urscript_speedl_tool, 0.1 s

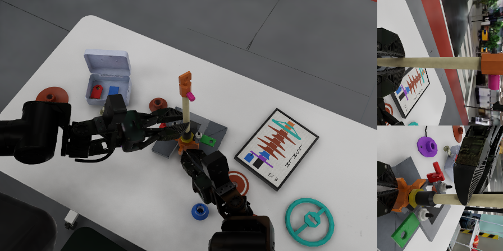R -2 905 378, -44 47 77, 87 0 49, 4. L -10 792 417, 89 30 35, 36 0 -93, 16. Camera 954, 0 89 46, 100 0 0

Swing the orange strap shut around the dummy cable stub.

speedl(in_tool([0.002, -0.002, 0.003, 0.00, 0.00, 0.00]), a=5) # right
rq_move(242) # right
speedl(in_tool([0.000, 0.003, -0.004, 0.01, 0.05, 0.06]), a=5) # left
rq_move(163) # left
